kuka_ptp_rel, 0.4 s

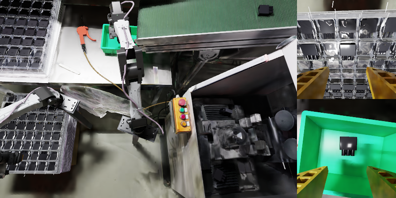R joints 32 127 113 -52 3 5, 454 46 109, 38 18 -91, 44 -90 1, 63. L joints 154 158 93 -27 1 -43, -371 412 -219, 4 -1 -100, -29 96 -2, 62. Camera -161 -247 956, 34 2 -94, 32 -94 10

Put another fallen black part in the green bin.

R: PTP_REL {A1 1.24, A2 -8.90, A3 -11.96, A4 0.51, A5 0.01, A6 -0.31}
R: GRIP(63.9)
L: GRIP(63.1)
